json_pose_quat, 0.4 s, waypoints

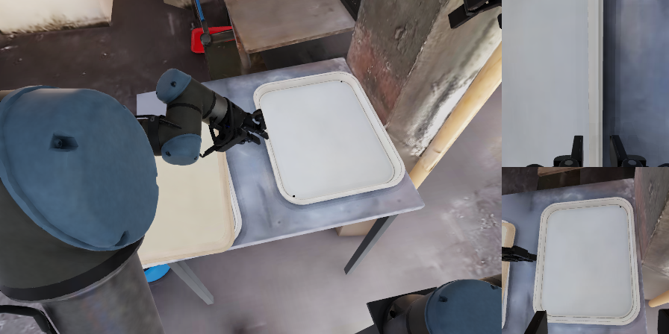R 349 -388 468, 50 19 -85, 4 -98 -20, 88. L 536 -92 83, 5 -59 -80, 5 80 -59, 25. Camera -2 -2 723, 57 -6 -82, -19 -98 -7
{"right": {"position": [0.349, -0.388, 0.468], "rotation": [0.100, -0.961, 0.007, -0.257], "gripper": 0.088}, "left": {"position": [0.536, -0.092, 0.083], "rotation": [0.032, 0.014, 0.949, -0.313], "gripper": 0.025}}

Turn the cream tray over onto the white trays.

{"left": {"position": [0.475, -0.038, 0.083], "rotation": [0.033, 0.025, 0.988, -0.150]}}
